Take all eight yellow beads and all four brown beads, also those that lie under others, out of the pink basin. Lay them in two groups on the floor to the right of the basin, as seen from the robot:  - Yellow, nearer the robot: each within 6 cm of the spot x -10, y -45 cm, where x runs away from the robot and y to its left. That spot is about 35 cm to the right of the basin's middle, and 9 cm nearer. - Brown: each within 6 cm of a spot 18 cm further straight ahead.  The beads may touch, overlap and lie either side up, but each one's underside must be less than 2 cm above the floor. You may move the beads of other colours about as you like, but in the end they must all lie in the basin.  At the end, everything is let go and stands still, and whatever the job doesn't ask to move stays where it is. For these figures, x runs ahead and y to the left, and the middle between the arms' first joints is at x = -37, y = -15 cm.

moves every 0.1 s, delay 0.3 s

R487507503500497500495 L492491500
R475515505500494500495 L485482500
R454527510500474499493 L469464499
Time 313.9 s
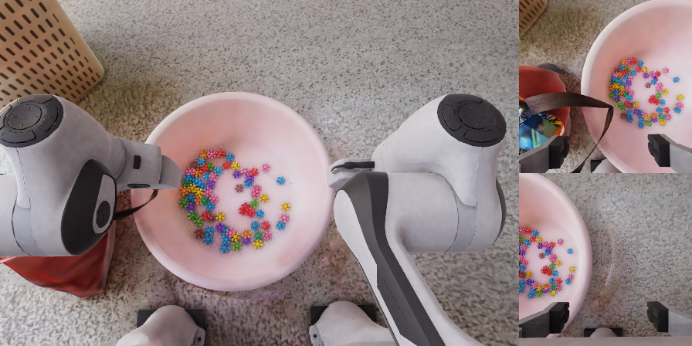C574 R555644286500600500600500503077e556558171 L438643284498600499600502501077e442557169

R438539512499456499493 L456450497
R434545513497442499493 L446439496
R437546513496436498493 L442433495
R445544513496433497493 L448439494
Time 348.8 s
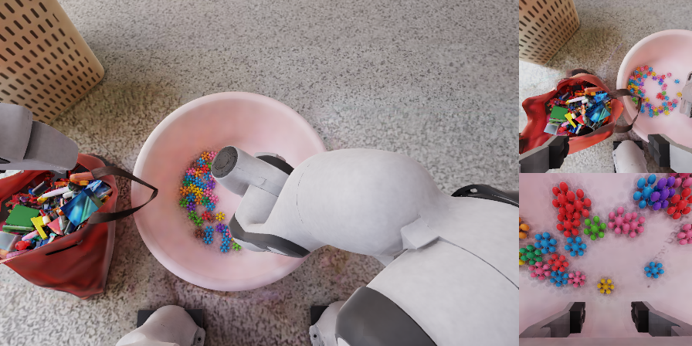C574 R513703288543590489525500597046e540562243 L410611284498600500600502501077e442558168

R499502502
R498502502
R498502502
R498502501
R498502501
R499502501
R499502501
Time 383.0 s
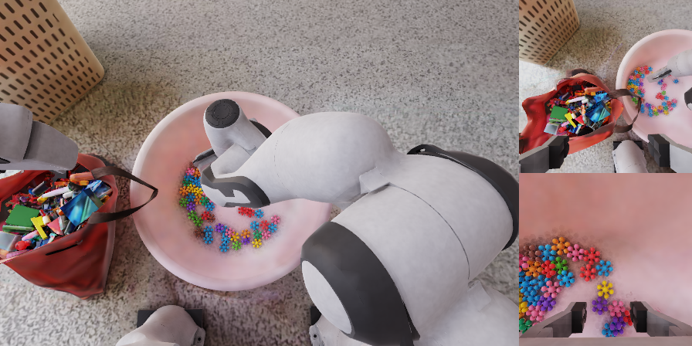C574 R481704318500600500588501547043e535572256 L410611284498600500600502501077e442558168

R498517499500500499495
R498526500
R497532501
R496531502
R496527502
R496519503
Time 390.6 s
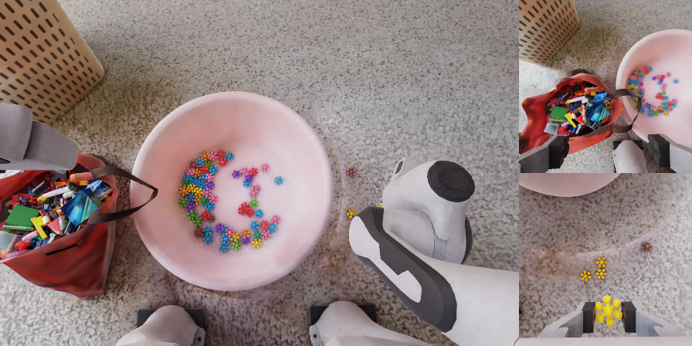C574 R576686279504600501539497592025e558552202 L410611284498600500600502501077e442558168

R506553508
R504537510
R503526509
R503516509
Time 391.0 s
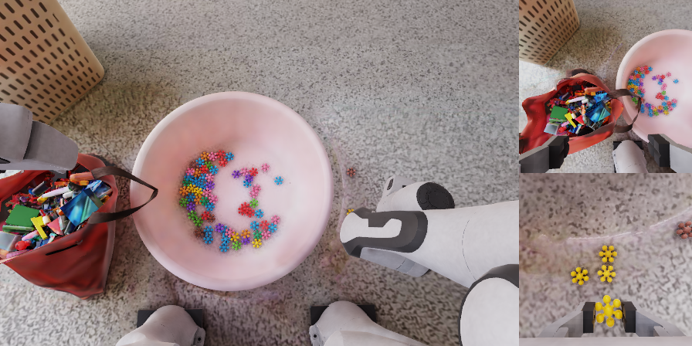C574 R580708276501600500536500593025e564557234 L410611284498600500600502501077e442558168

R502511508
R501507507501499499514
R501505506501499499508
R502494507
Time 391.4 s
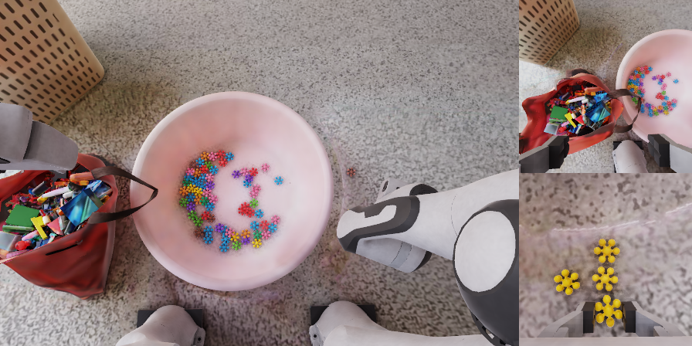C574 R580716277500600499536501593025e569563245 L410611284498600500600502501077e442558168

R502484509501499499495
R501462511501497500507
R500440513501494500500
R493415514502488502500
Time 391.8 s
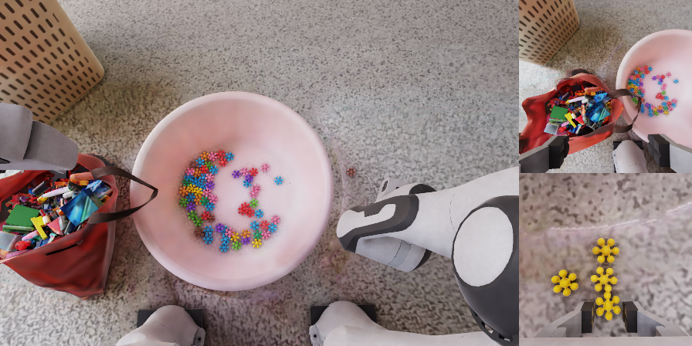C574 R580716277500600499536501593030e568562244 L410611284498600500600502501077e442558168

R486396514504482503500
R470389510505476506500
R457390505505473508500
R436406499505470513500
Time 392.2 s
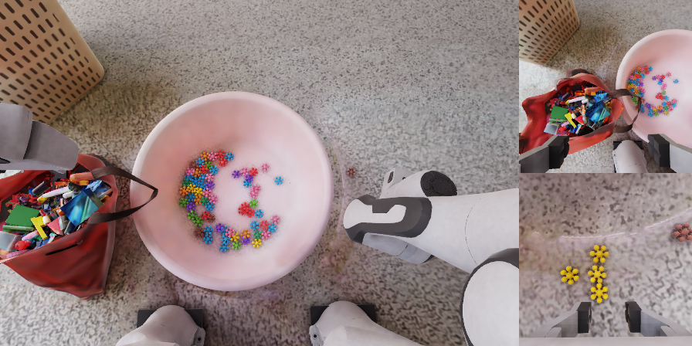C574 R581700282497600497527504596033e562556225 L410611284498600500600502501077e442558168

R422423495504468517500
R409449492503466520500
R403469491500465522500e521507470
R401490490497465521500e523499505
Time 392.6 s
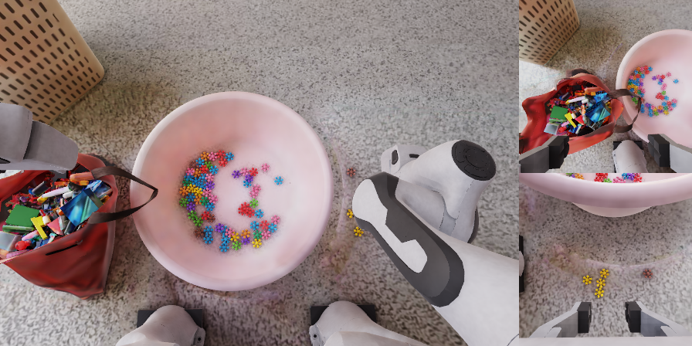C574 R569674283489599497503503600033e554552195 L410611284498600500600502501077e442558168

R401503490495465519500
R402515492493466516500
R403524495491467513500
R404535498490469510500
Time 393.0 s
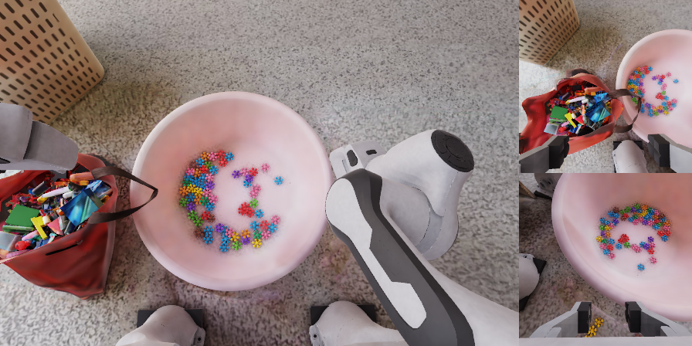C574 R540664279469595491467499595033e557554182 L410611284498600500600502501077e442558168

R405543502489471508500
R407551505490476506500
R408557508492481504500
R410563509495488502500
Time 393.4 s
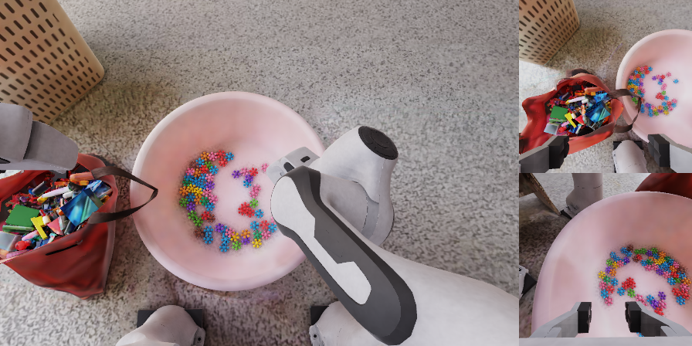C574 R511668274461588474439497579033e557552196 L410611284498600500600502501077e442558168

R411566508496494501500
R422561507498497500500
R432554507498498500500
R450541508
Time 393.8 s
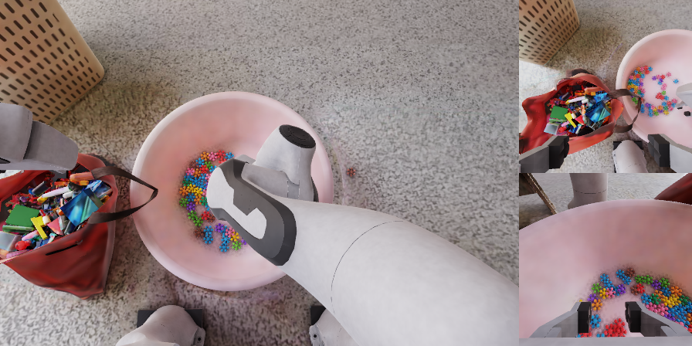C574 R484682273462584460426498567033e544553220 L410611284498600500600502501077e442558168

R462531509
R477519509
R487510507
R492505506
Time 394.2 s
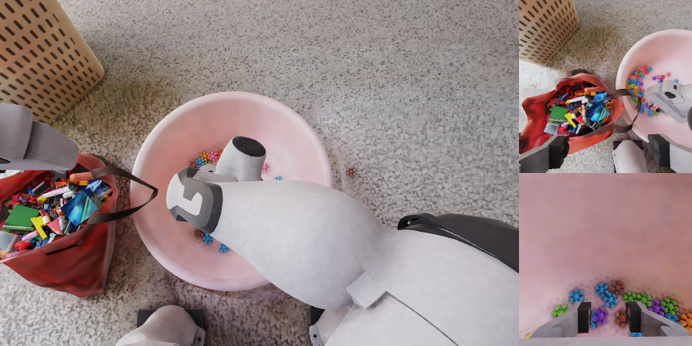C574 R466696272463582457424500565033e530561236 L410611284498600500600502501077e442558168

R495503504
R495503504
R496503503
R496503503
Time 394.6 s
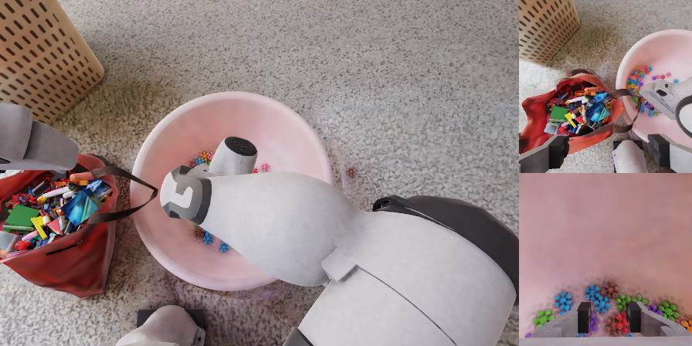C574 R462699273462582456424500565033e527564240 L410611284498600500600502501077e442558168

R497503502
R499503502
R500503502
R501502501
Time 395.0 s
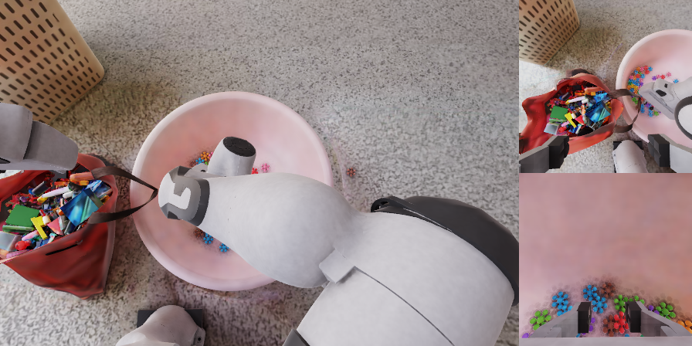C574 R461699273463582458424499565033e527564240 L410611284498600500600502501077e442558168

hold
hold
hold
hold
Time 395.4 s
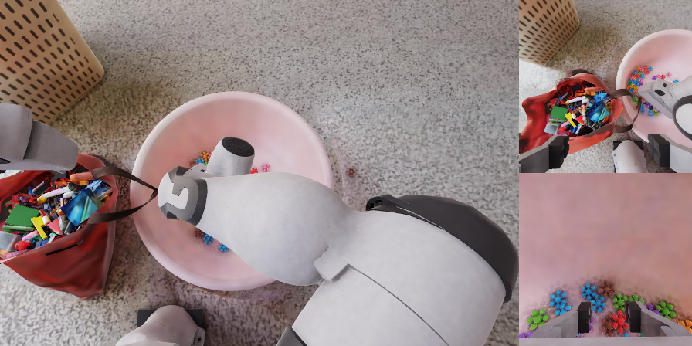C574 R461700274463583458424499565033e526565240 L410611284498600500600502501077e442558168

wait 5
R496506496499502500500
R492514492499504500500
R488525488499505499500
R485533485499504498500
R486534485499502498500
R487530488
